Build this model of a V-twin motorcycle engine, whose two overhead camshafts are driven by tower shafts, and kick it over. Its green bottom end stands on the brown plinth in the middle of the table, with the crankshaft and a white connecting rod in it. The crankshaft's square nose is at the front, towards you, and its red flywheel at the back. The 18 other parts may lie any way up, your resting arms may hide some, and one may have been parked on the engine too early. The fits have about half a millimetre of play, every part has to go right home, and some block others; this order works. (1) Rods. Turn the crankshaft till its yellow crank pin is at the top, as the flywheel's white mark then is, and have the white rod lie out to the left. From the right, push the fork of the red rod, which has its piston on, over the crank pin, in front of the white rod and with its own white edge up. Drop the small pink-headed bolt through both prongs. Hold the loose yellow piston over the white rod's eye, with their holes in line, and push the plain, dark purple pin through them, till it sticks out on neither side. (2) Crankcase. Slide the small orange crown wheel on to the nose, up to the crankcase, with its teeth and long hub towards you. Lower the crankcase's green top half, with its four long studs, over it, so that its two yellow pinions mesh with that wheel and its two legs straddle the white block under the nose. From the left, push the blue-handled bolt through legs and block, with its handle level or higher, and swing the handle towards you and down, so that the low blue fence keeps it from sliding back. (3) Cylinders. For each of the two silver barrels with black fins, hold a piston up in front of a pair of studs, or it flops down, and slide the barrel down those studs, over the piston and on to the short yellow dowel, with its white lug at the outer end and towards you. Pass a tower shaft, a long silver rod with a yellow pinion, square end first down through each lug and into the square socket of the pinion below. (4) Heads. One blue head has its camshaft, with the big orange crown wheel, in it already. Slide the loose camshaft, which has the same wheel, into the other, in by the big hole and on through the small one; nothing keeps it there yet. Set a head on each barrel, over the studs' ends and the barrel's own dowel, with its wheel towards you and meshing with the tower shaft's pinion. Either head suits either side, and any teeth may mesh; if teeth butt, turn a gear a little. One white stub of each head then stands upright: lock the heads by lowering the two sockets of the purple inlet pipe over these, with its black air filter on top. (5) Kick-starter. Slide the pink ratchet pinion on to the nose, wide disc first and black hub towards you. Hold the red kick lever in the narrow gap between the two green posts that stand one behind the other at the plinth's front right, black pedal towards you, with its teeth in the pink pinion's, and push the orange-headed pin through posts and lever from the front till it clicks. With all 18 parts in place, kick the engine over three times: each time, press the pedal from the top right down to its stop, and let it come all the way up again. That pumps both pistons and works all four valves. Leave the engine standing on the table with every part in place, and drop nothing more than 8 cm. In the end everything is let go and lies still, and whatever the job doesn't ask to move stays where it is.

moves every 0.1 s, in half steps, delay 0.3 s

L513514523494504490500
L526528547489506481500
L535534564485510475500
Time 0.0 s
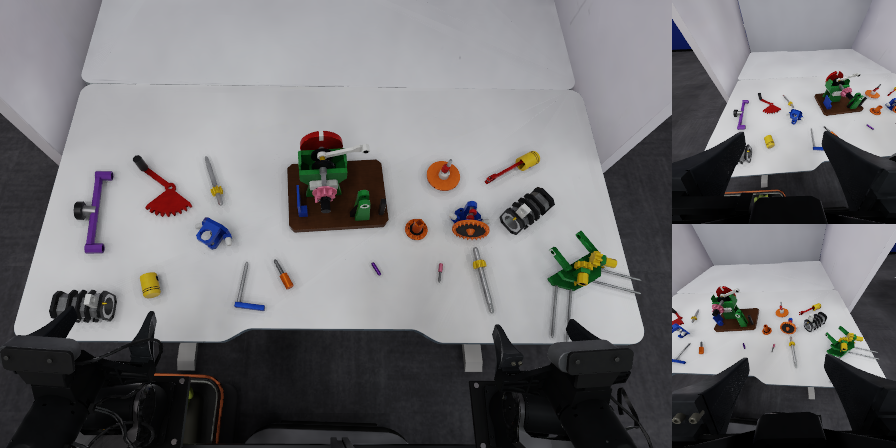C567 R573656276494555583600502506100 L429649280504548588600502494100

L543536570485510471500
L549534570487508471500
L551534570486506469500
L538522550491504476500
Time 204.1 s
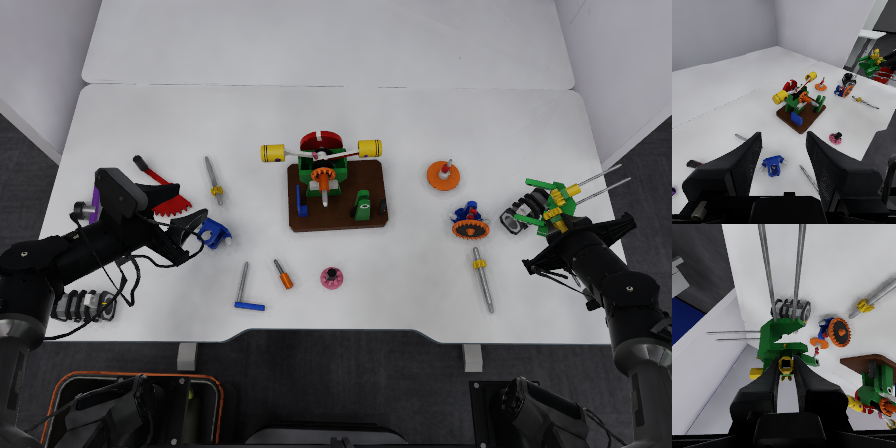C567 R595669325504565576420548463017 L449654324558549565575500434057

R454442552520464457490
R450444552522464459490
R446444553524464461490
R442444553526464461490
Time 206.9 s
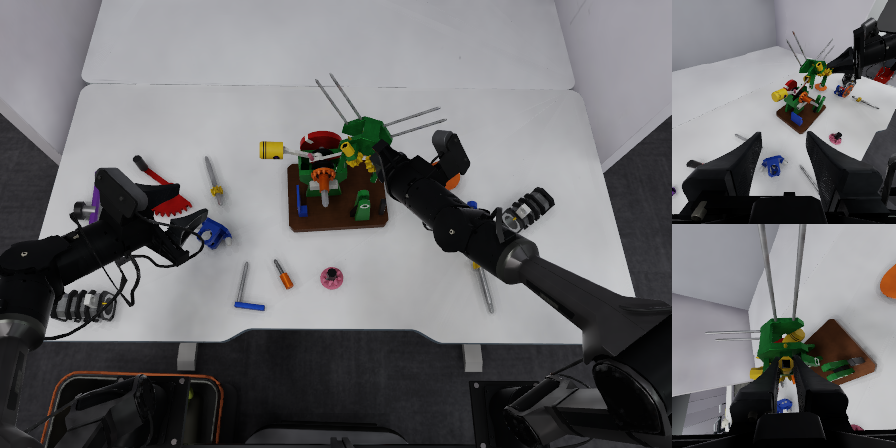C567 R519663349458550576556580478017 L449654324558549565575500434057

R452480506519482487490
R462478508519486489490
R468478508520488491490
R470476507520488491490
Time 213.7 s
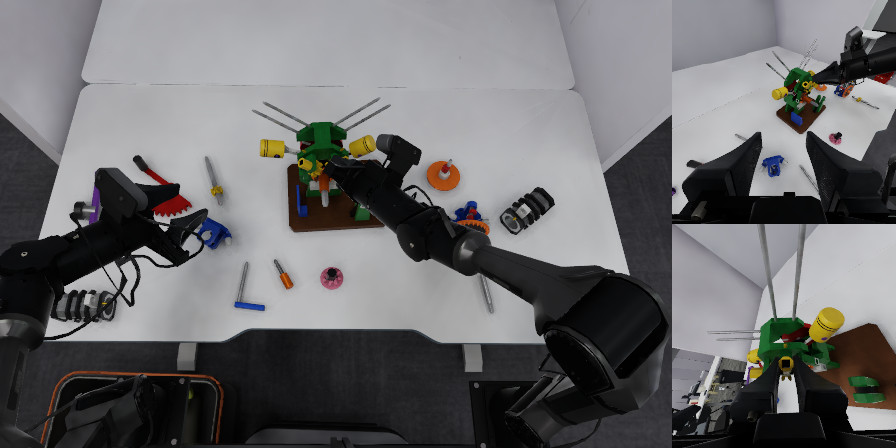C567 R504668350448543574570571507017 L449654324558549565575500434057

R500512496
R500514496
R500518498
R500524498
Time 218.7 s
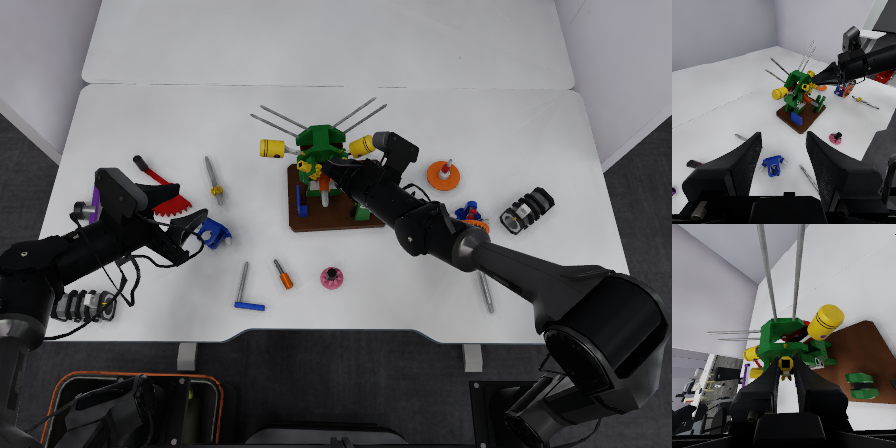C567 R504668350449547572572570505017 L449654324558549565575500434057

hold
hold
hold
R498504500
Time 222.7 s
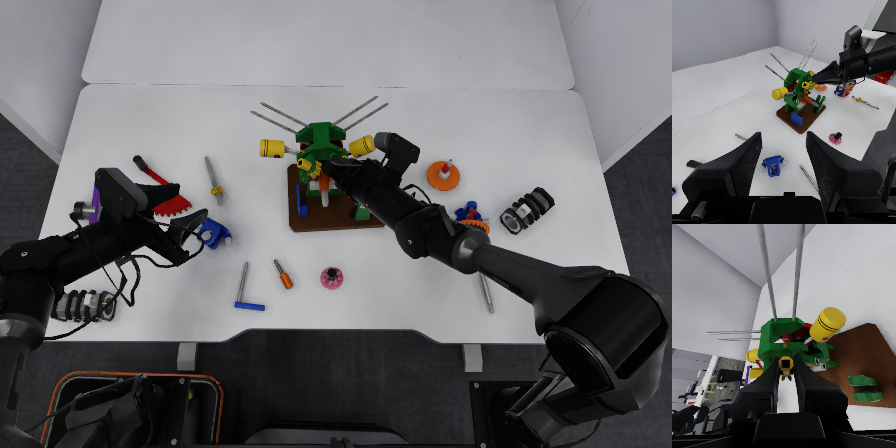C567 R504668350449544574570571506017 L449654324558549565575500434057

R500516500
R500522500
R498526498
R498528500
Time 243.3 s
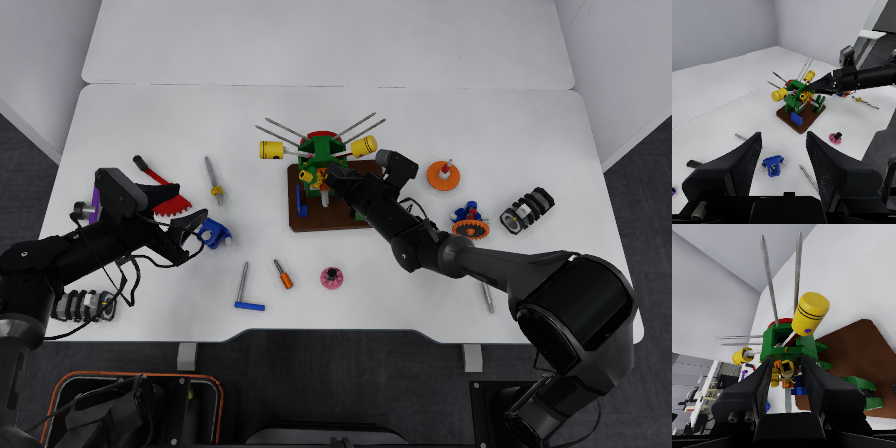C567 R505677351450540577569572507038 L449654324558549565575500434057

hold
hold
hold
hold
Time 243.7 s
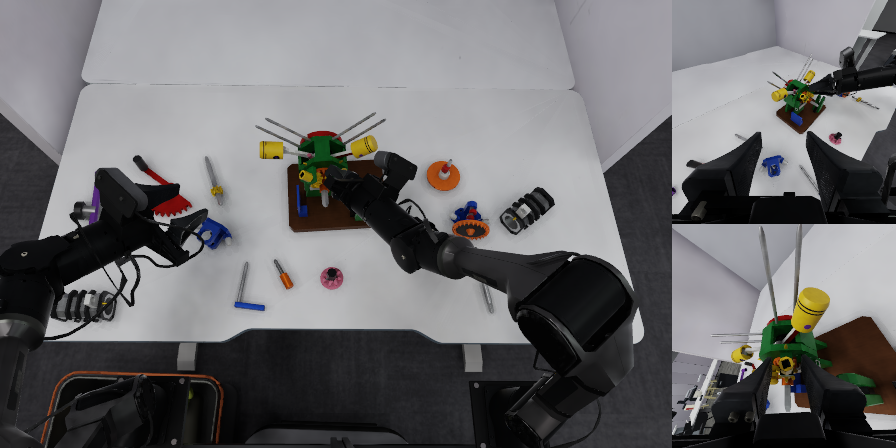C567 R505678350450541576569572506038 L449654324558549565575500434057

R509492486
R519484469
R516474455506494498500
R510464451510490498500
R486462453518480493500
R462460454525470489500
R442468457529462483500
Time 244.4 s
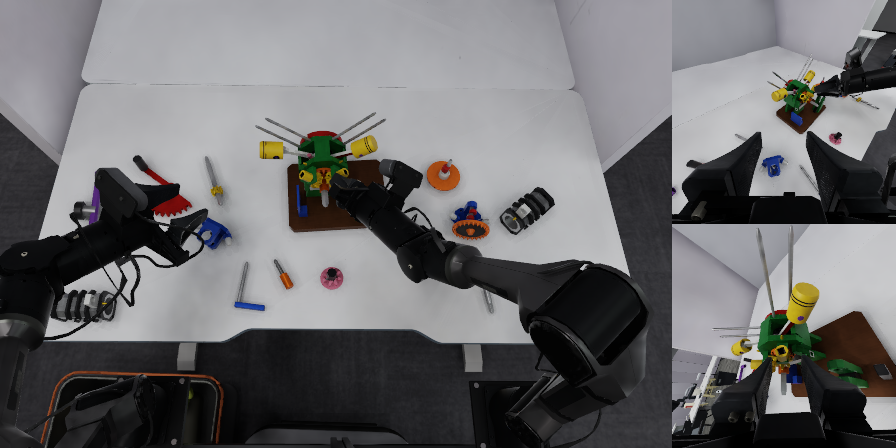C567 R508677344450543575570571507038 L449654324558549565575500434057

R434476459529458481500
R432490461525456477500
R430500461523456477500
R432518459521456473495
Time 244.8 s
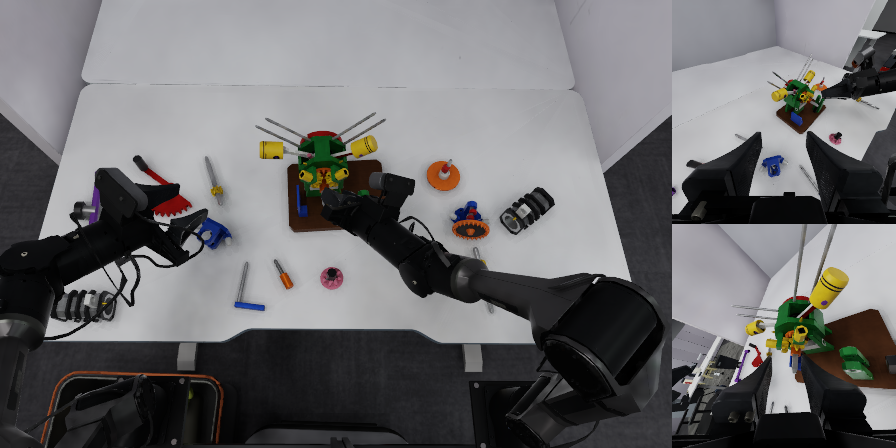C567 R501675336440540569573563526038 L449654324558549565575500434057

R436530455521458473495
R440538451519458473500
R443540449519456473500
R447542448519456475500
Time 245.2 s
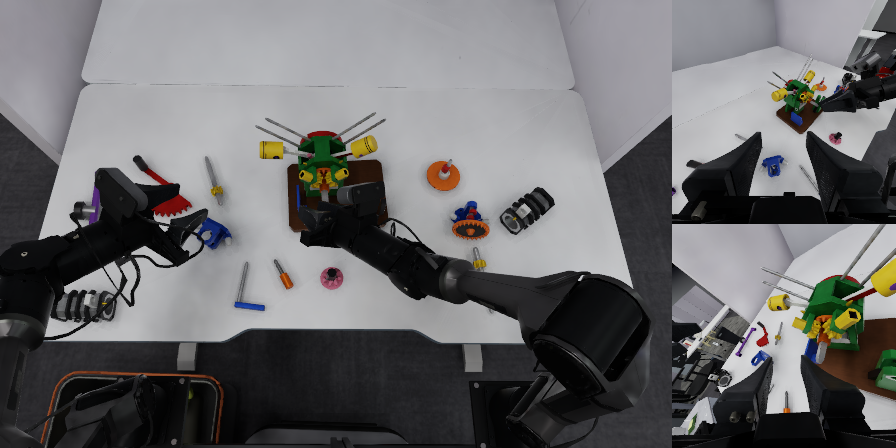C567 R490678329430543557571550550034 L449654324558549565575500434057

R449544448521456475500
R453546446521456477500
R455544446521454479500
R459542446521454481500
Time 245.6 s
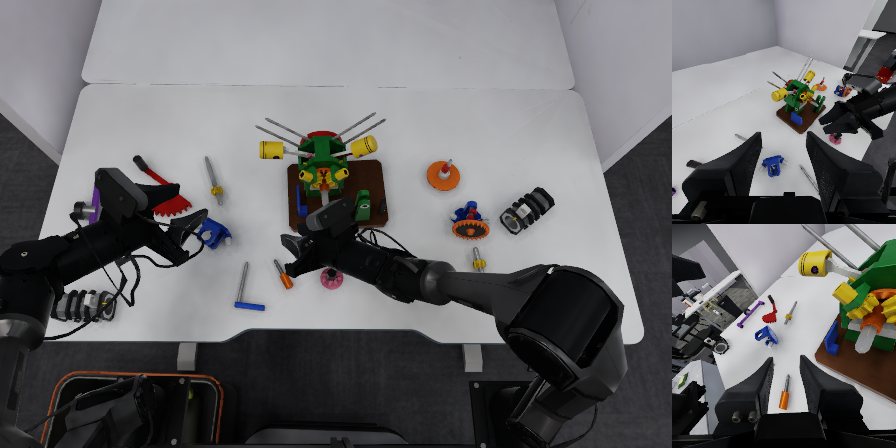C567 R482687320425549544563535569034 L449654324558549565575500434057

R461542444521454481500
R463538442521454483500
R465534444521456485500
R474522459515468489500
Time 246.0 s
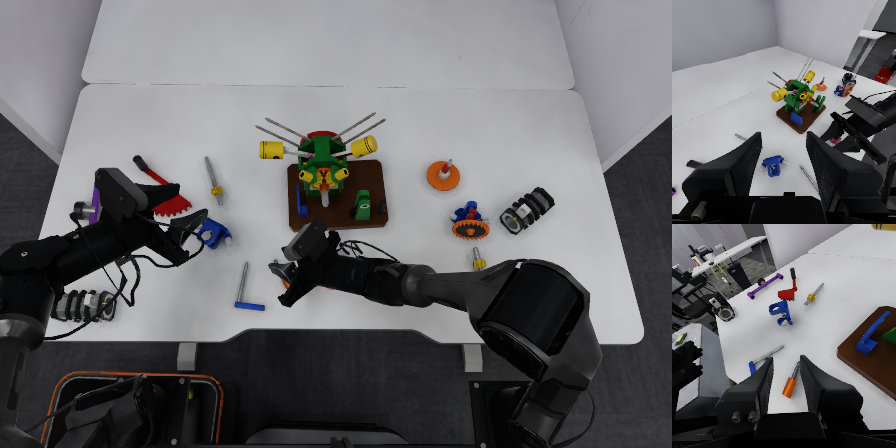C567 R477696311422556529547521586034 L449654324558549565575500434057

R480516467514472491500
R483512471512476493500
R483510473512478493500
R485510475510482494500
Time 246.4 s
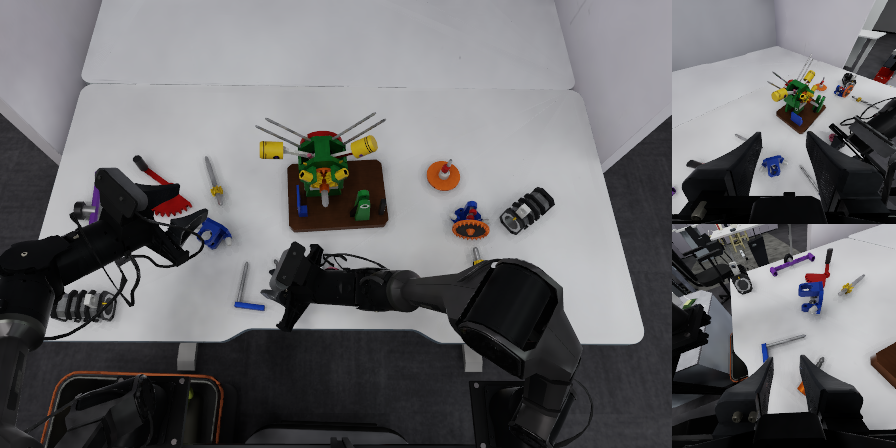C567 R473701302422560518530511595034 L449654324558549565575500434057

R487506481510484496500
R489504488508488498500
R489502488506490498500
R489502488506490498500
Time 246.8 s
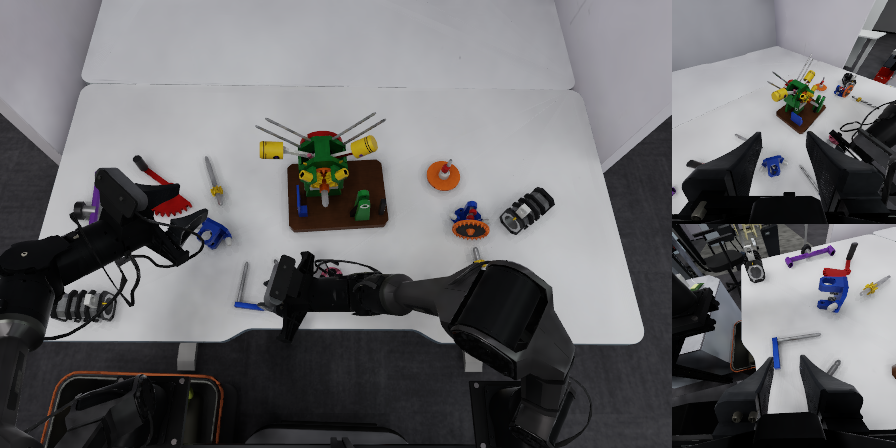C567 R471704298423562512521507598034 L449654324558549565575500434057

R489502486506490498500
R489502488506490498500
R492500494506492498500
R494496498504494500500
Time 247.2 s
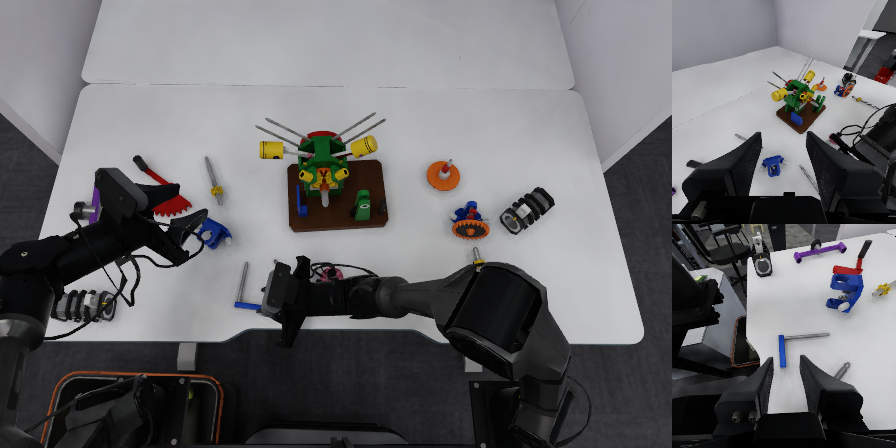C567 R470705295424564510516505599034 L449654324558549565575500434057

R494494502
R494494502
R494494504
R494494504
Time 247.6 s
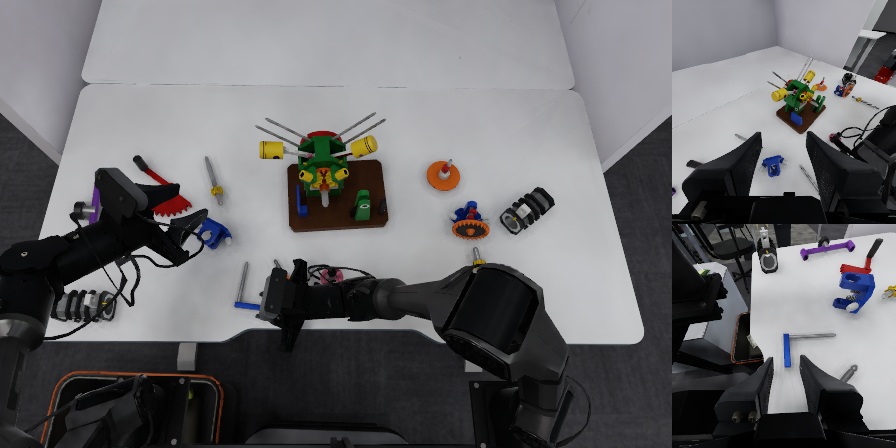C567 R470706294424565508513503599034 L449654324558549565575500434057

R496494504
R498496502
hold
hold
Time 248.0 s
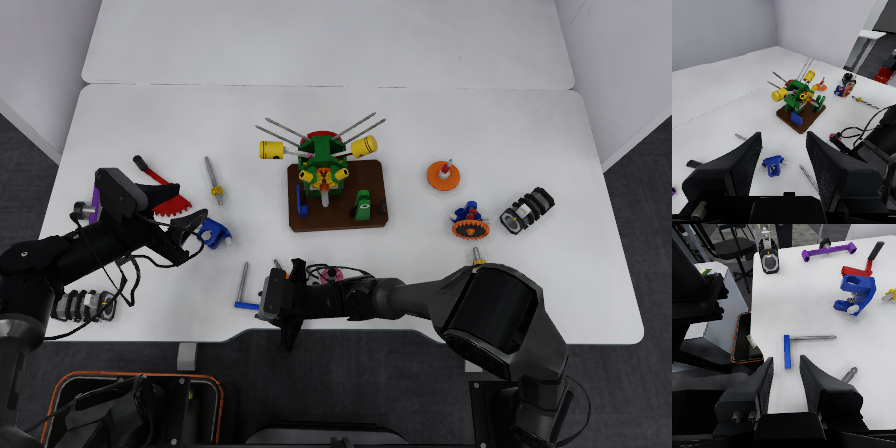C567 R469705294424564508512502599034 L449654324558549565575500434057

R490506504
R484512505
R480516505500502500500
R486514503
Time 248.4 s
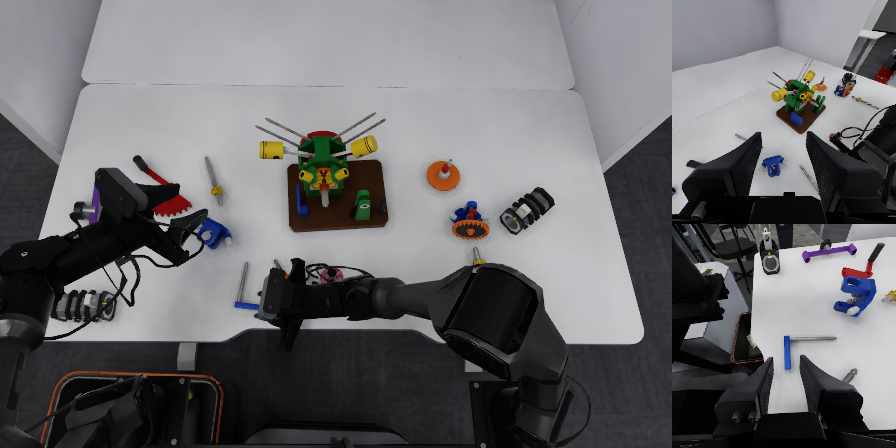C567 R469705294424564508512502599034 L449654324558549565575500434057

R486512503
R488510505
R488510503
R488510503
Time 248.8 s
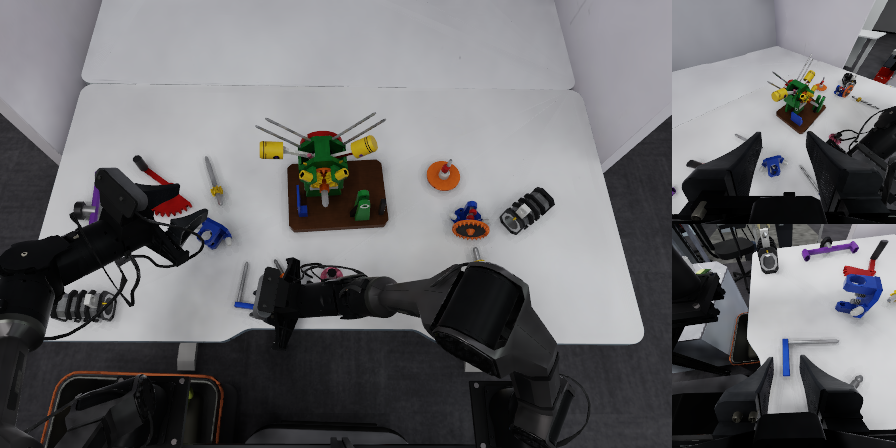C567 R466708295424564508512502599034 L449654324558549565575500434057

R486510501
R490508500
R496506500
hold
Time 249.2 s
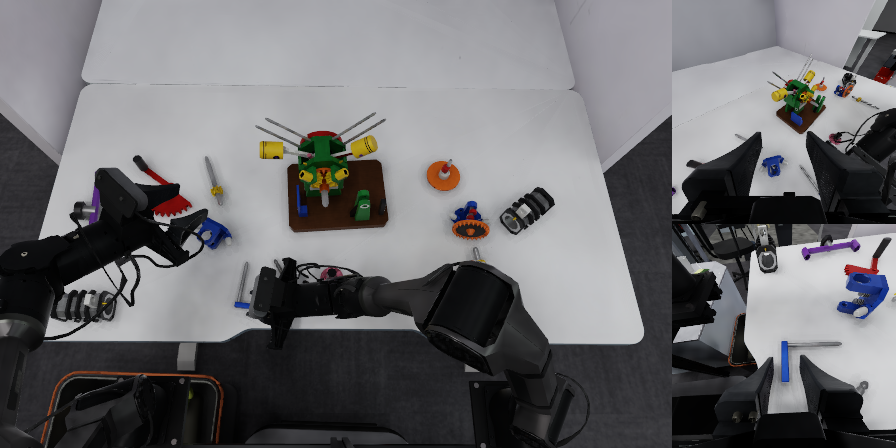C567 R464709296424564508512502599034 L449654324558549565575500434057

hold
hold
R498500500500502500466
R500500500500502500466
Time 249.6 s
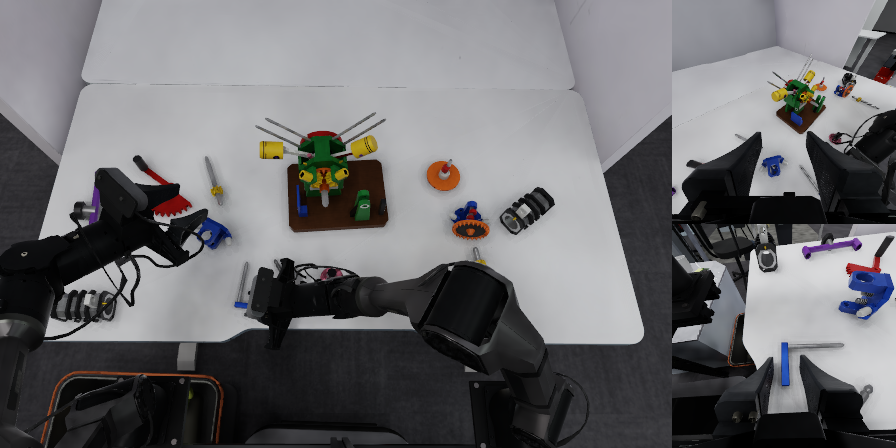C567 R464710296424564508512502599034 L449654324558549565575500434057

R500500500500502500482
R500500500500500500491
R500500498500500500492
R500500498500500500492
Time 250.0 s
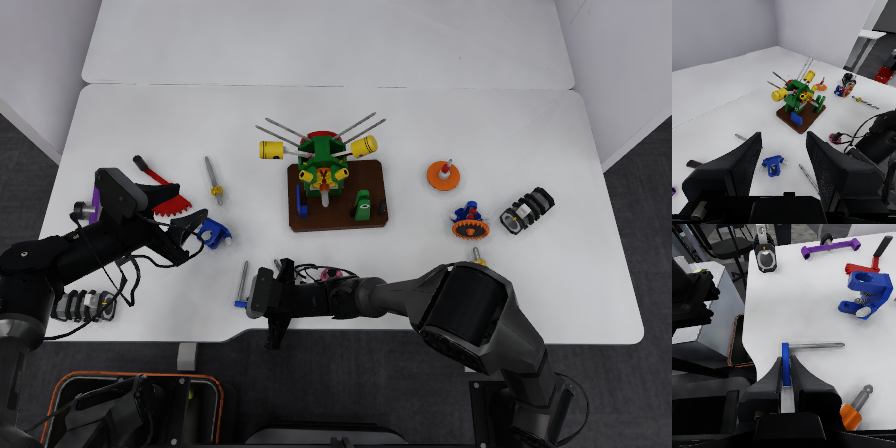C567 R464710296424564509513502599009 L449654324558549565575500434057

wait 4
R502476502
R502452502
R504452532500516496492
R503462562502528492492
R506482582497542488492
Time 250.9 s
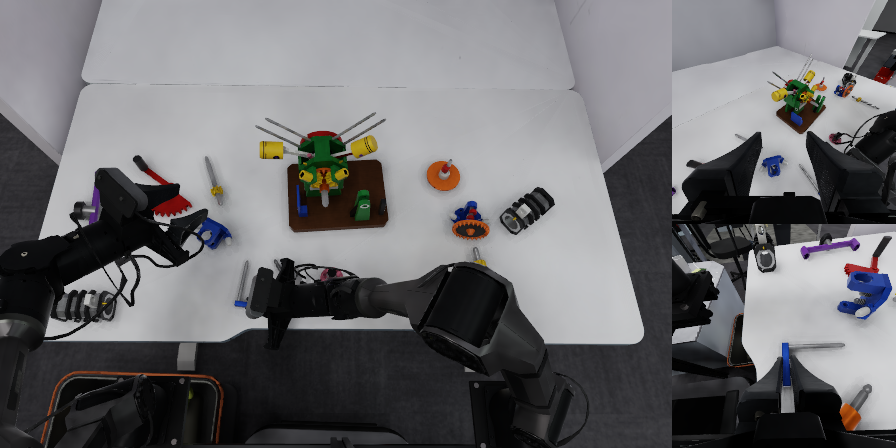C567 R464708296424565509514502599009 L449654324558549565575500434057

R512492586495548486492
R514492579491550486492
R514492573491550486492
R511490570491550486492
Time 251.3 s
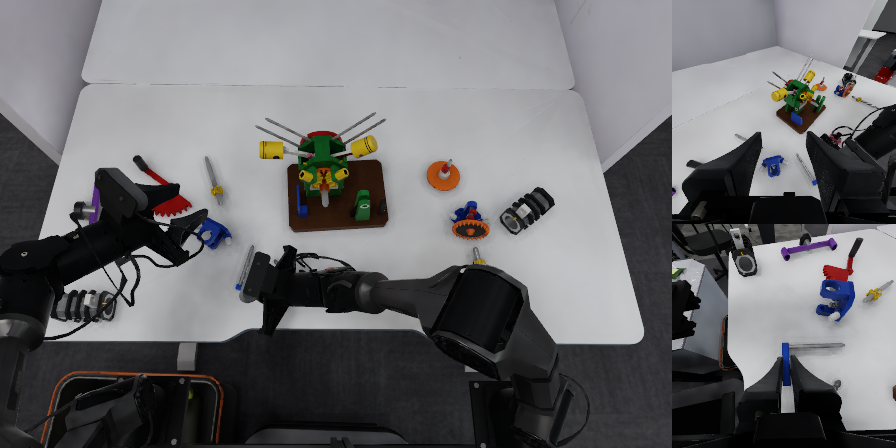C567 R465705306432570522531500595009 L449654324558549565575500434057

R509488568493552486492
R501488566497552488492
R495486564499550488492
R487486565502548492492
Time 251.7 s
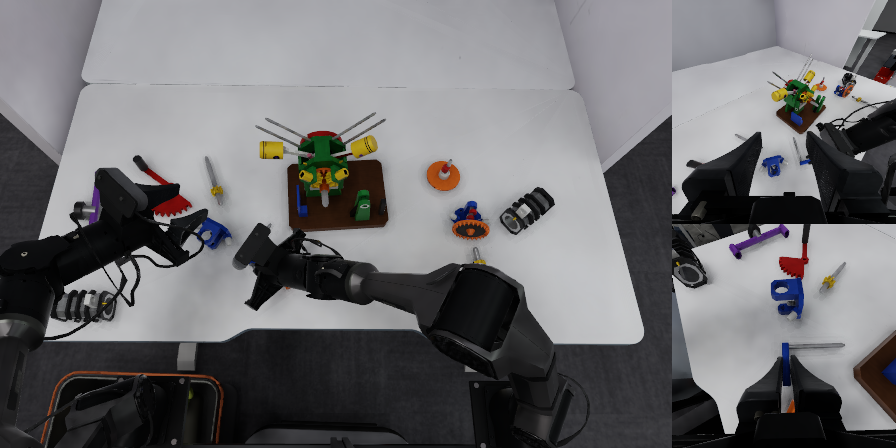C567 R466704317446576535556501583009 L449654324558549565575500434057

R483486565504550494492
R479486567504554498492
R479484569508552500492
R483478569510550504491
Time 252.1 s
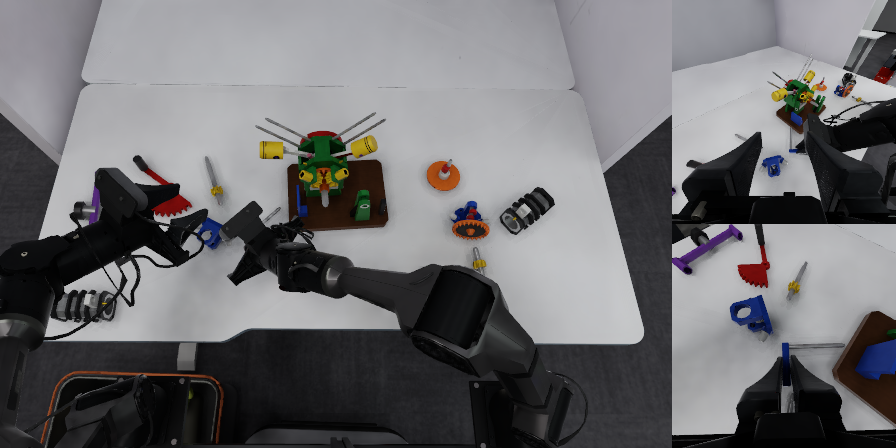C567 R464702328462579549576497565009 L449654324558549565575500434057

R489472567512550505492
R499464558512548507492
R508456550512548507492
R518454533512544507492
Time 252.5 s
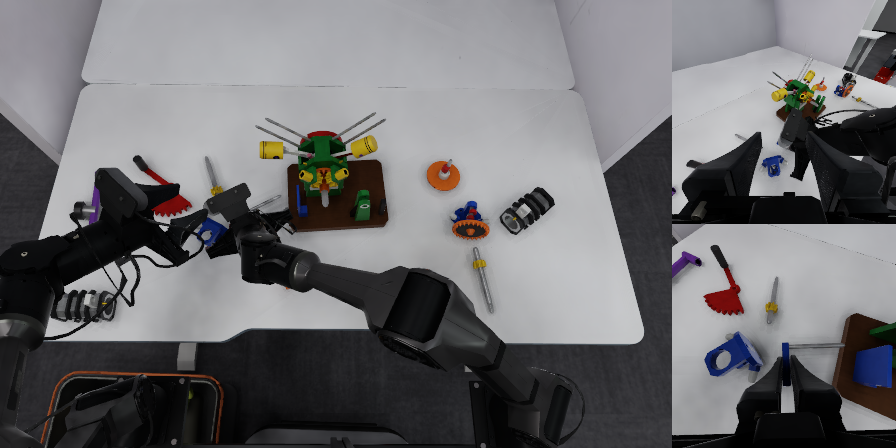C567 R459701338476576560591496541009 L449654324558549565575500434057

R523454521510540508491
R524460509510532506492
R522466503510526504491
R522476503510516502492
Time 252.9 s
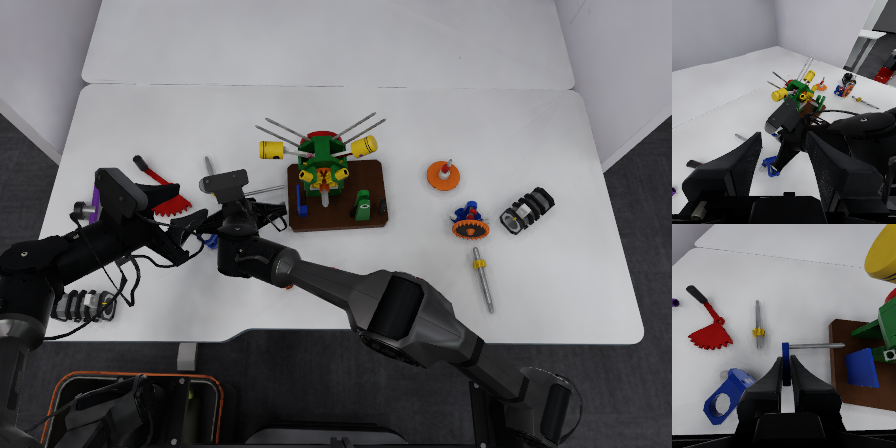C567 R460695343489573568598498518009 L449654324558549565575500434057

R520480507508510502492
R520482509506506500491
R521480511506502502492
R523478513506502502491
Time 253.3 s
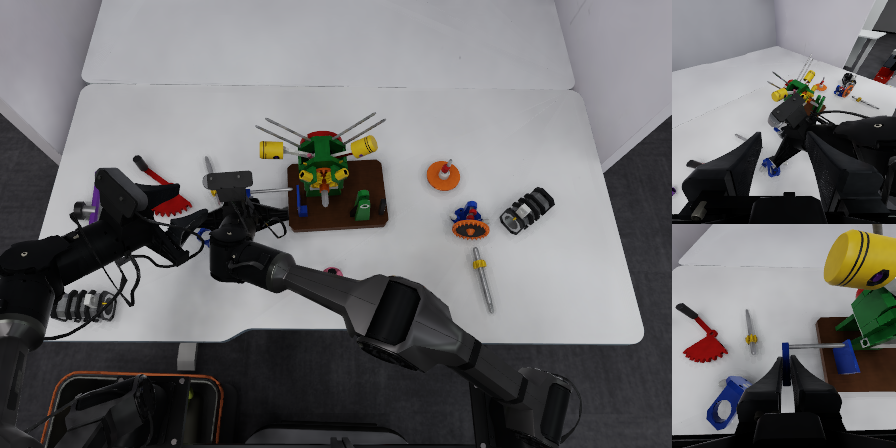C567 R462694342495571570600499508009 L449654324558549565575500434057

R519478513506502502491
R515478513506504502491
R515480515506504502491
R515480515506504500491
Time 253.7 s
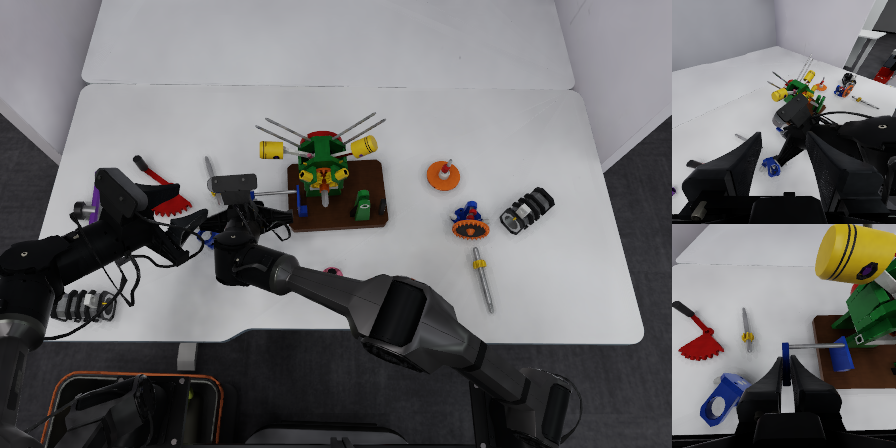C567 R464694341494571570600499509009 L449654324558549565575500434057

R515480515506504500492
R513480515506504500492
R513482513504504500491
R506488508
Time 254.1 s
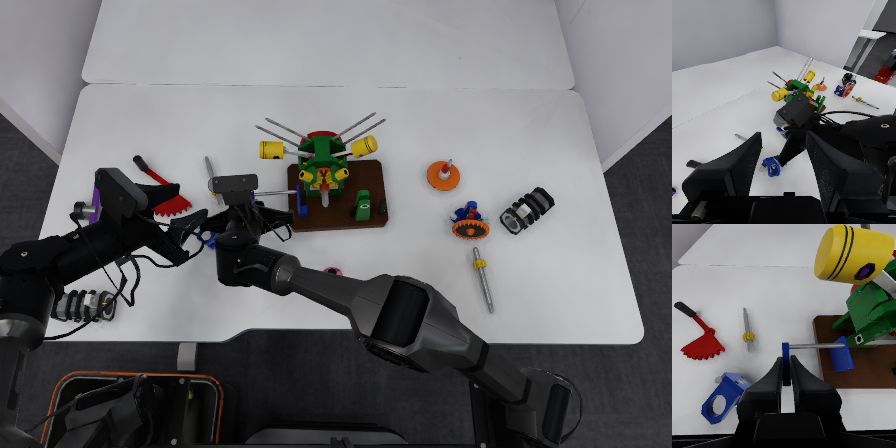C567 R464693342494571571600499509009 L449654324558549565575500434057

R502494502
hold
hold
hold
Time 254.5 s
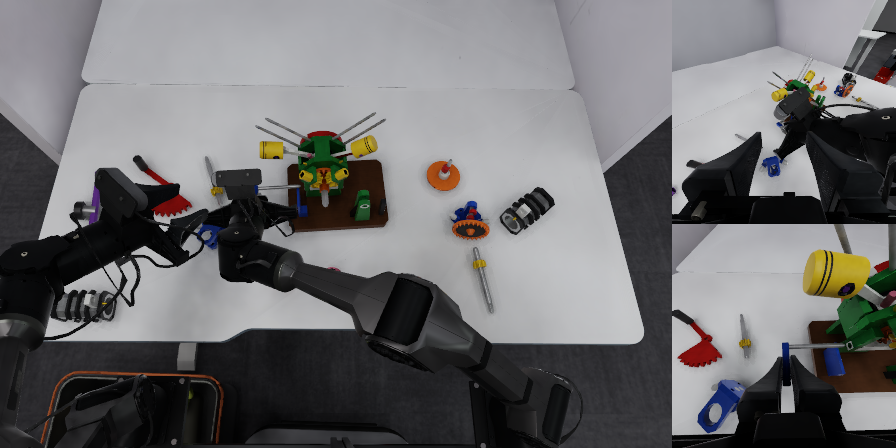C567 R466691343496569572600499507009 L449654324558549565575500434057

R500500498
R504502498
R506502498
R506502500
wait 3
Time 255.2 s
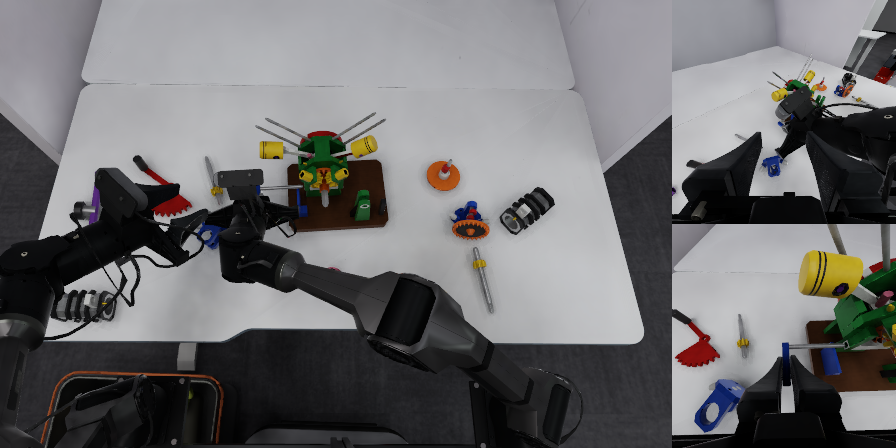C567 R467691343497569572600498507009 L449654324558549565575500434057

hold
hold
hold
hold
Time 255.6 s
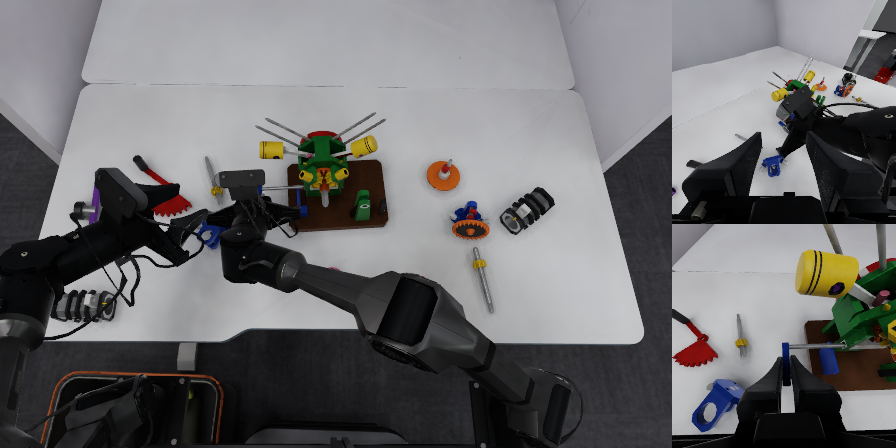C567 R467691343496569572600498507009 L449654324558549565575500434057

hold
hold
hold
R500502500
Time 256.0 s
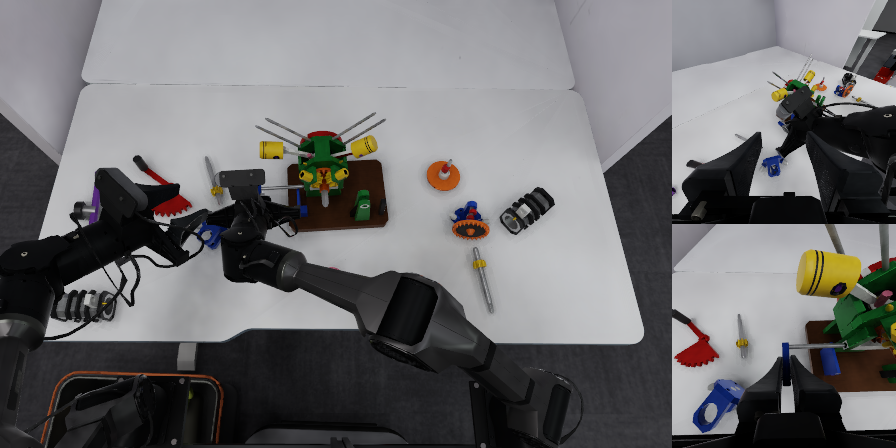C567 R467691343496569572600499507009 L449654324558549565575500434057

R502502500
hold
R504500500
R506500500
R506500500
R508500500
R508500502
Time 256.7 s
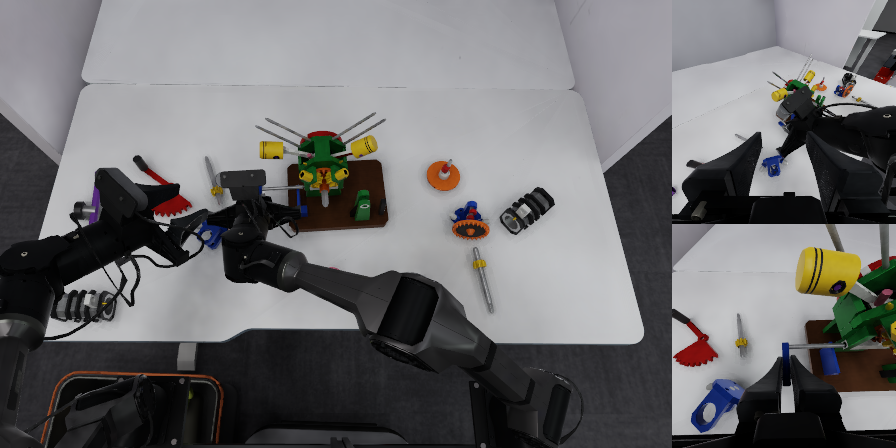C567 R468692343496569572600499507009 L449654324558549565575500434057

R508500502
R508500502
R508500500
R508500500
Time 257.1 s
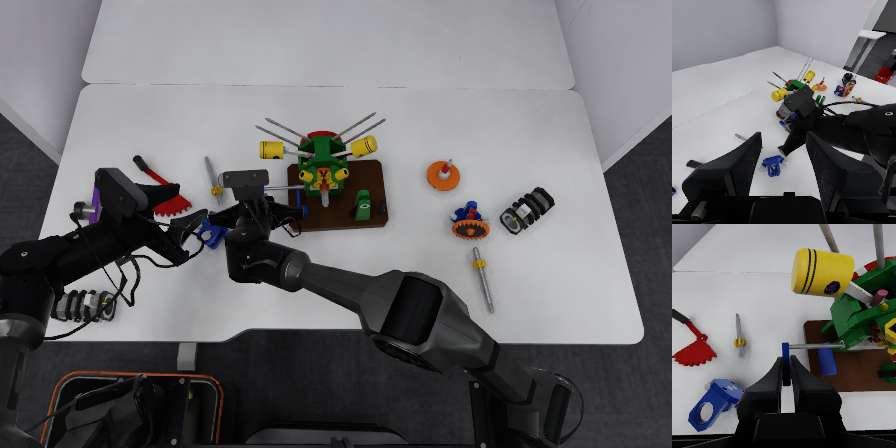C567 R469692343495569572600499507009 L449654324558549565575500434057

R508500500
R508500500
R510500500
R512500499
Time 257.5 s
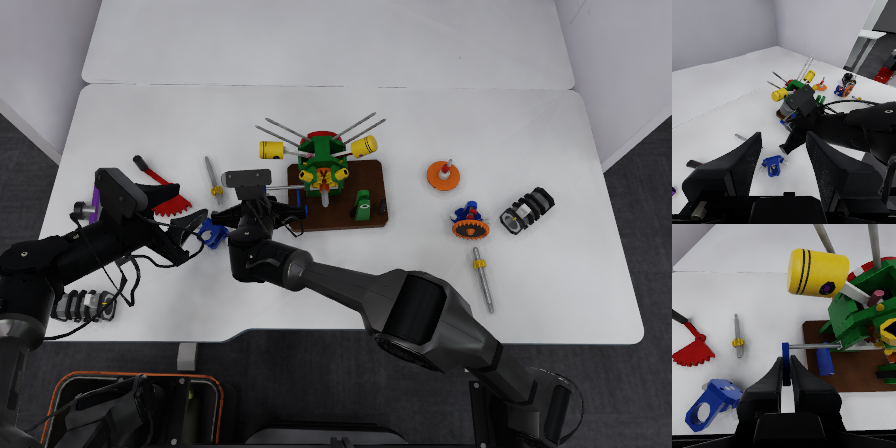C567 R470692343495569572600499507009 L449654324558549565575500434057

R514502501
R518502501
R514500501
R514500499
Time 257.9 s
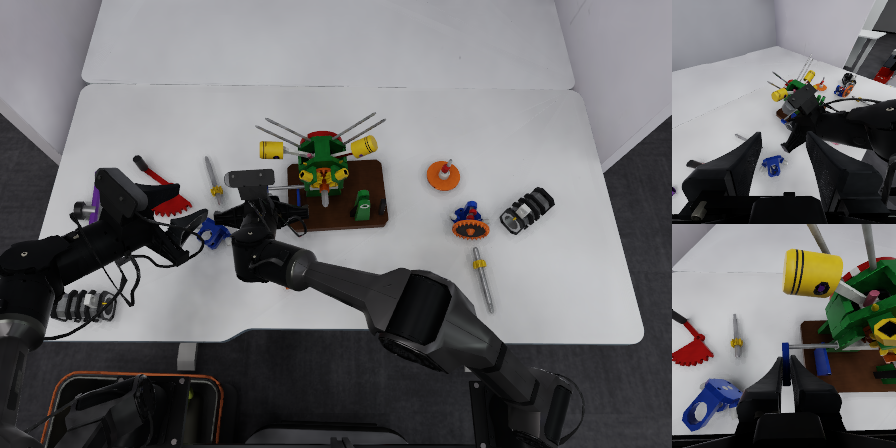C567 R471692343495569572600499508009 L449654324558549565575500434057

R514500499
R510502500
R512502499
R516502501
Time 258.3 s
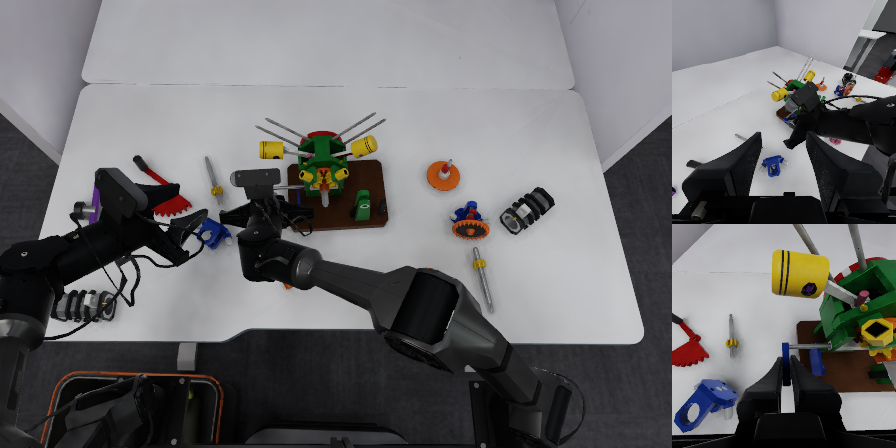C567 R473692344495569572600499508009 L449654324558549565575500434057

R512500499
R514502499
R514502499
R512502499
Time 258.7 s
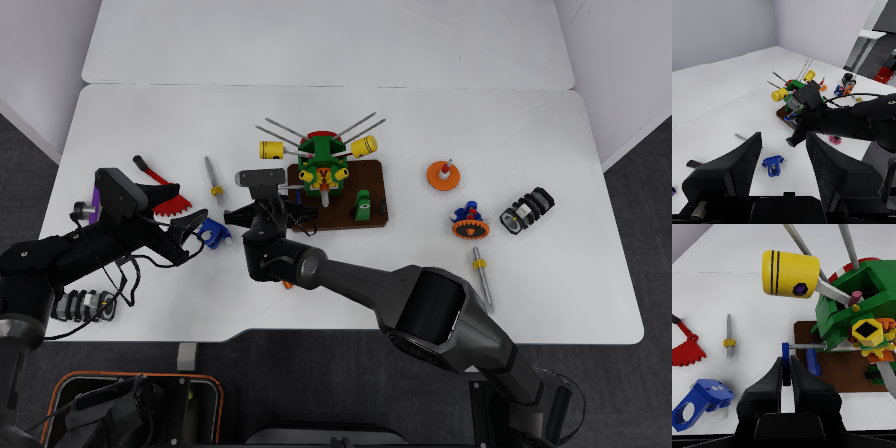C567 R476692344495569572600499508009 L449654324558549565575500434057

R514502499
R514502499
R512502499
R514502499
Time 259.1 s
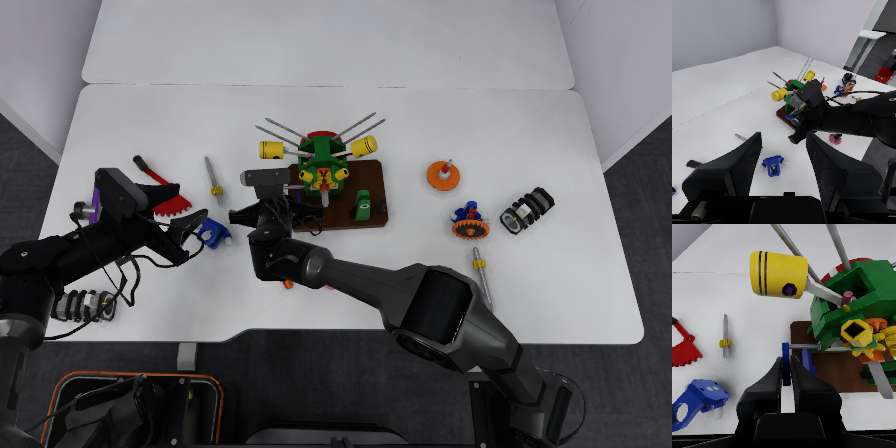C567 R477692344495569572600499508010 L449654324558549565575500434057

R514502499
R512502499
R514502499
R516502499
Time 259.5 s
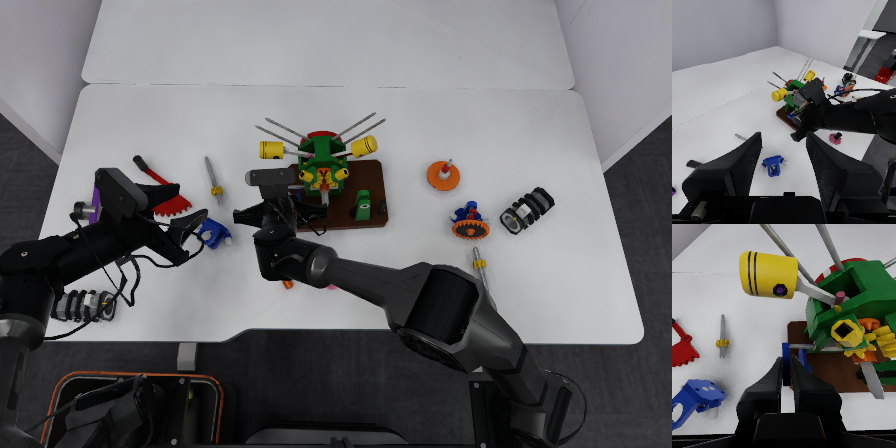C567 R479692344495569572600499508010 L449654324558549565575500434057

R512502499
R512502499
R512502499
R512502499
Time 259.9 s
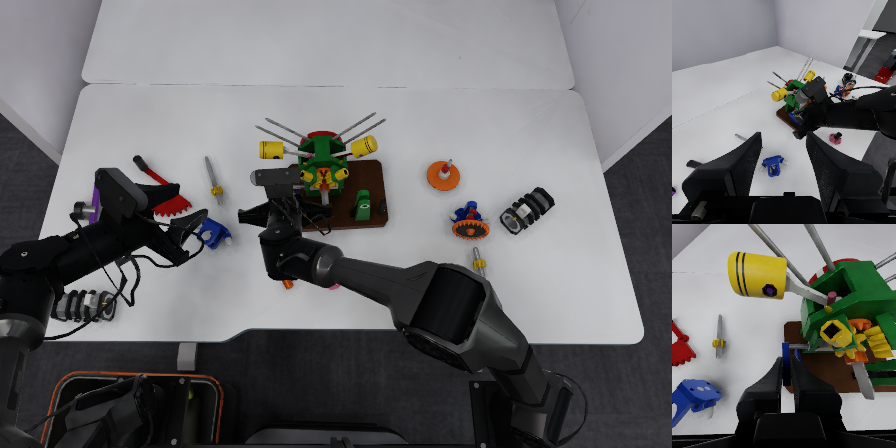C567 R482692344495569572600500508010 L449654324558549565575500434057

R510502500
R508502500
R508502500
R508502500
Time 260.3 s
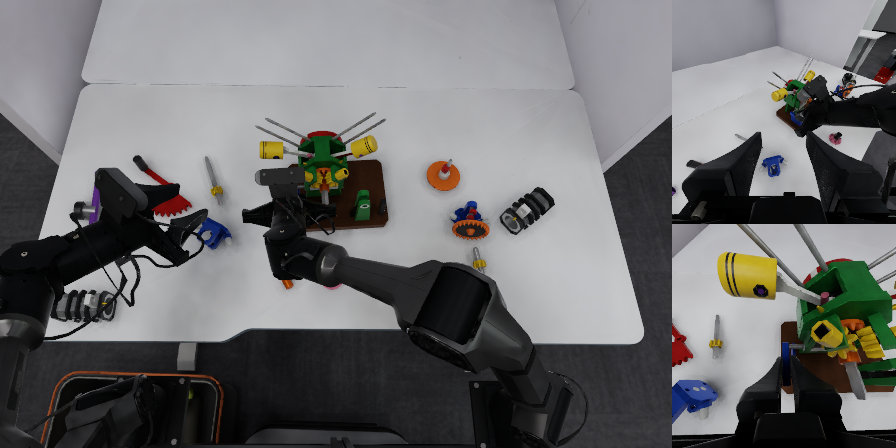C567 R483692344495569572600500508010 L449654324558549565575500434057

R508502500
R510502500
R510502500
R512502499
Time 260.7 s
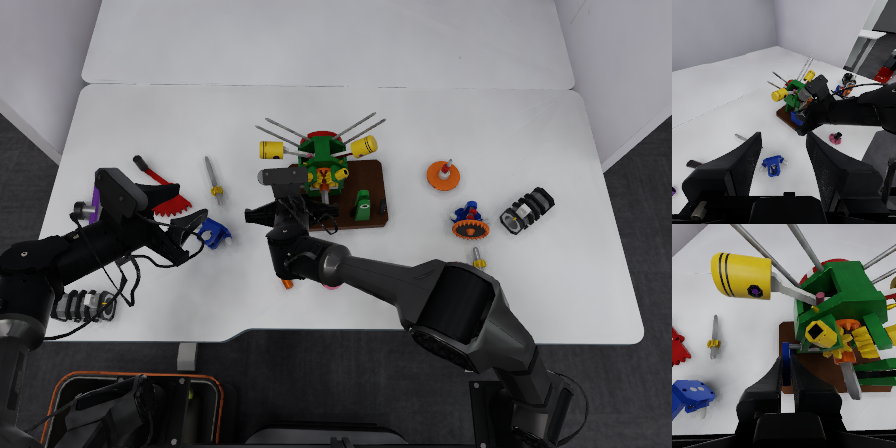C567 R484692345495569572600500507010 L449654324558549565575500434057

R514502499
R514502499
R512502499
R510502500
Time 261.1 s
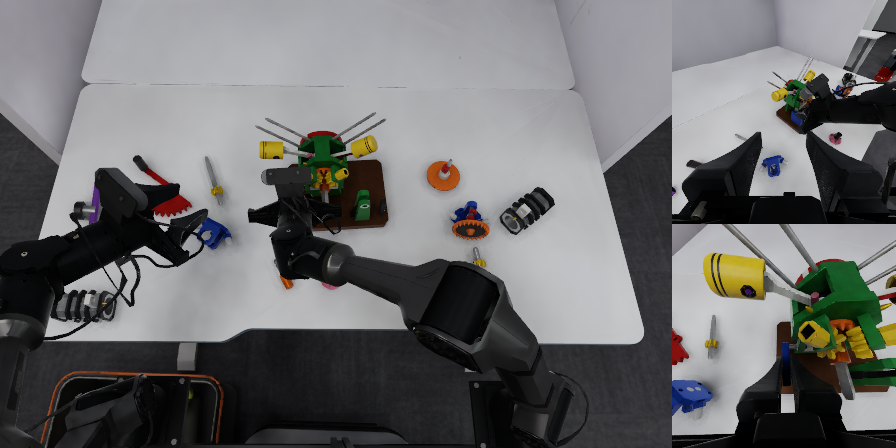C567 R486692345495569572600500508010 L449654324558549565575500434057

R510502500
R510502500
R510502500
R508502500
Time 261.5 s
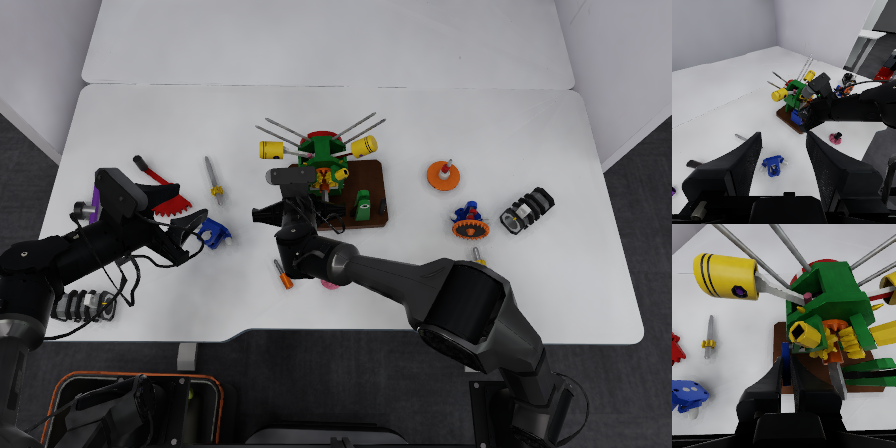C567 R487692345495569572600500508010 L449654324558549565575500434057

R508502500
R508502498
R510502500
R510502500
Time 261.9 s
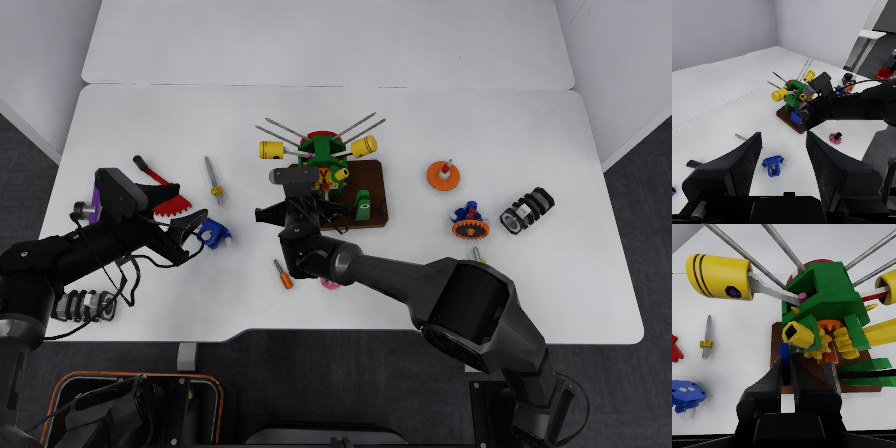C567 R488692345494569572600500508010 L449654324558549565575500434057

R508502500
R508502500
R508502500
R508502500
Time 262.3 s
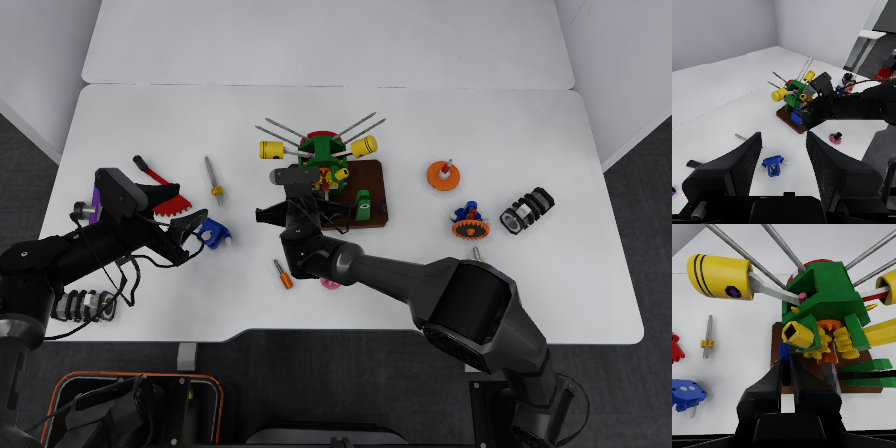C567 R488692345494569572600500508009 L449654324558549565575500434057

R508502500
R508502500
R508502500
R508502500
R502502498510500502492
R498504496522500503492
R498504496520500501492
R500504498514502499492
R500502500508502498492
hold
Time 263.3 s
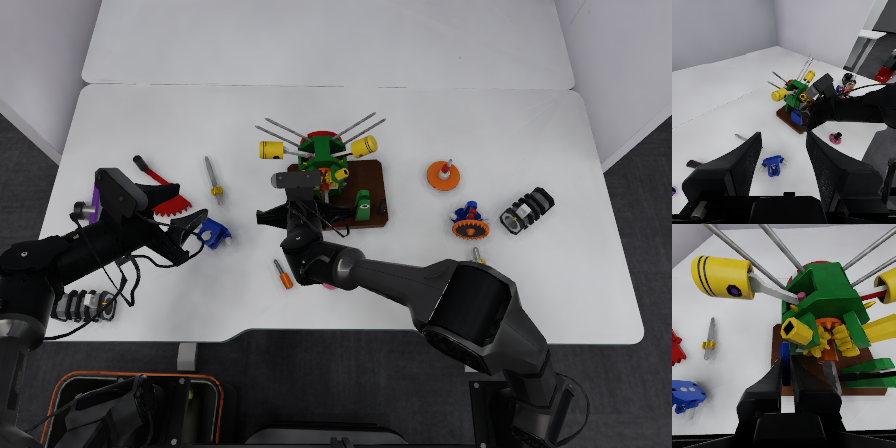C567 R488692345492563577600502509009 L449654324558549565575500434057

hold
hold
hold
R502502500502502498515
